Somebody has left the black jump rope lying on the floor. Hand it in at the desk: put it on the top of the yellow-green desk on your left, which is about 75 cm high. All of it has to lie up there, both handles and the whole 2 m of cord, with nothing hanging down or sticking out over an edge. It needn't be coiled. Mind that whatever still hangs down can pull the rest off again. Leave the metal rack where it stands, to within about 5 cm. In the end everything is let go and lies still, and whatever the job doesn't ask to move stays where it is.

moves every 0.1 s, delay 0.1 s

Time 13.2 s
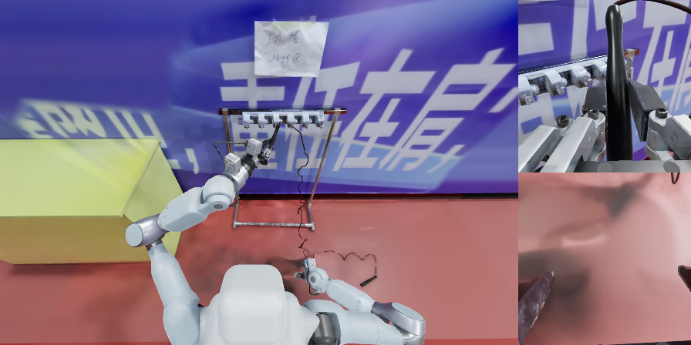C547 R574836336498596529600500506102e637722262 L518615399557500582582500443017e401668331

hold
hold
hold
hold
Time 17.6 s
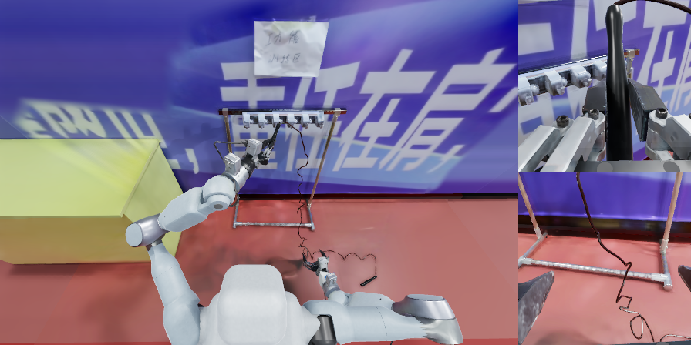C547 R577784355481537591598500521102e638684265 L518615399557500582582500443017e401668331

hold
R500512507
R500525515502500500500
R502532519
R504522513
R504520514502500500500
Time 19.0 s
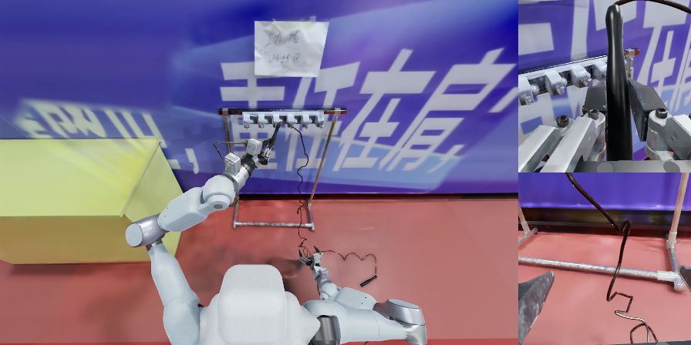C547 R578814372480531593598500521102e637721266 L518615399557500582582500443017e401668331

R497517525
R498516526502500500500
R501509517
R500506515
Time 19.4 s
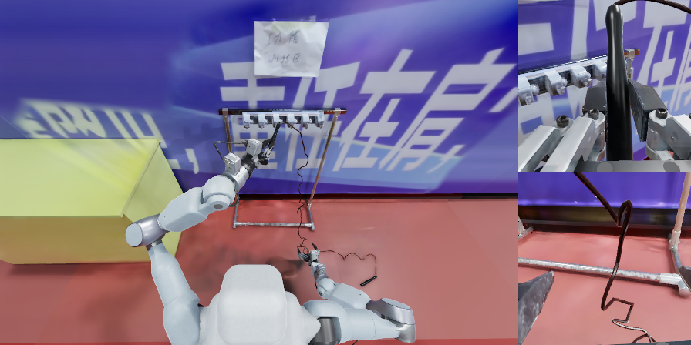C547 R578820380479530593598499522102e635730267 L518615399557500582582500443017e401668331

R497505516e494515498
R496504515e494516497
R498504511
R499503509
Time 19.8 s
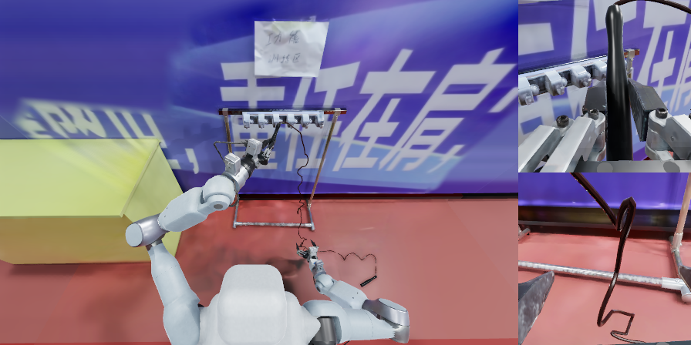C547 R577822386479530593598499522102e633734267 L518615399557500582582500443017e401668331

R498502509
R499502509
R498502508
R498502508
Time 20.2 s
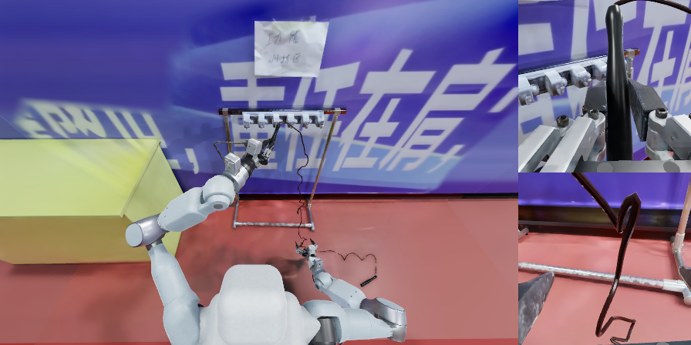C547 R576823389479530593598499522102e632737268 L518615399557500582582500443017e401668331

R498501506
R500500503500501501460
R500500502500501501460e499504496
R499500501500500500460
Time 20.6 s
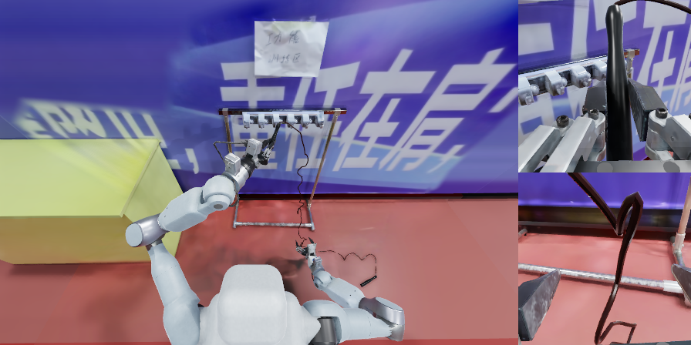C547 R576823390480530593598500521074e631738268 L518615399557500582582500443017e401668331

R499501500500500500460
R500501500500500500460
R500500500500500500460
R500500500500500500465
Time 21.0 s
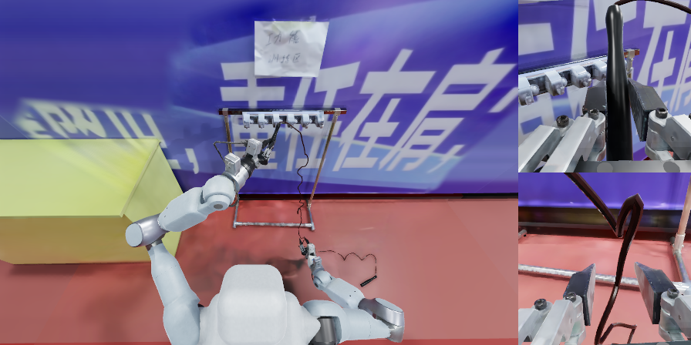C547 R576823390480530593598499521022e631738268 L518615399557500582582500443017e401668331

R500500500500500500478
R500500500500500500492
hold
hold
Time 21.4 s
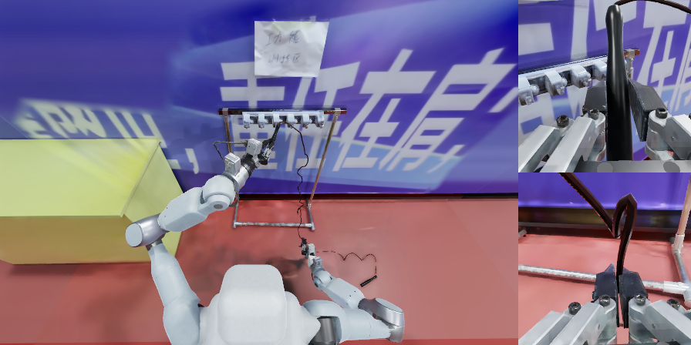C547 R576823390480530593598499521003e631738268 L518615399557500582582500443017e401668331

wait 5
L500507507e500504502
L501528525496499500490e501511506
L503562550490497501490e504521512
L504597571486495503490e507532518
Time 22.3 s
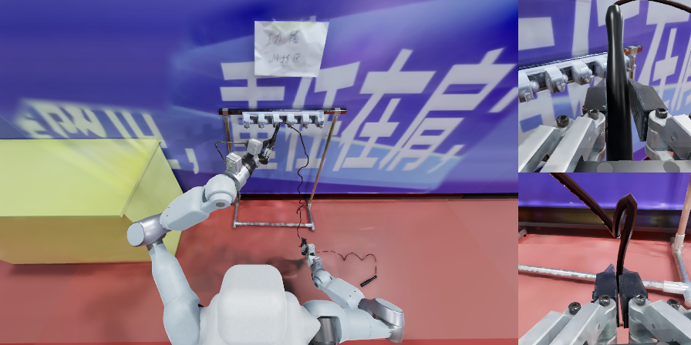C547 R576823390480530593598499521003e631738268 L519625408555504583583498445017e402673333

L504632580483495505490e509543521
L502592550488497503490e505530512
L501611546487497505490e507535512
L504655551484497507490e511550514
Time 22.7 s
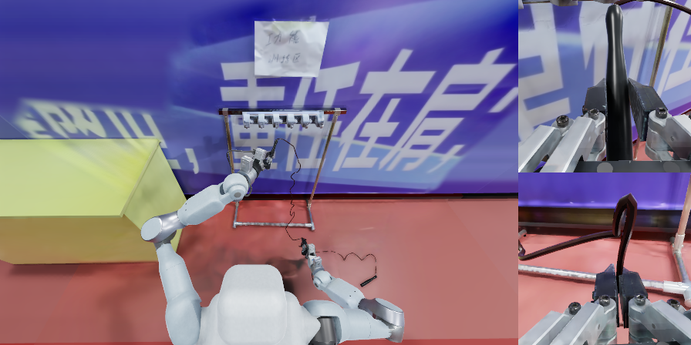C547 R576823390480530593598499521003e631738268 L521661431550520584586494450017e405685338

L501634537485498507490e508540510
L500645522486499508490e508543507
L501682511485500510490e512557505
L500656501485500509490e509546503
